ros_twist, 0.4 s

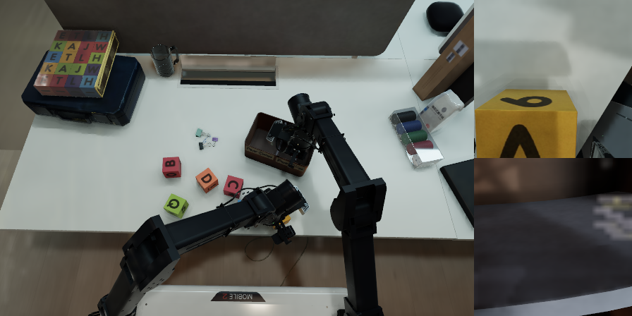R 480 -176 42, 7 1 -100, 91 -42 6, 17. L 267 -106 36, 15 -28 -95, -88 -47 0, 75. Camera 55 -1 895, 42 2 -91, 3 -100 0

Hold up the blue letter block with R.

right_twist: {linear: {x: 0.000, y: 0.000, z: 0.003}, angular: {x: 0.00, y: 0.00, z: 0.00}}
right_gripper: {position: 0.018}
left_twist: {linear: {x: 0.002, y: 0.006, z: 0.074}, angular: {x: 0.06, y: 0.07, z: 0.53}}
left_gripper: {position: 0.076}
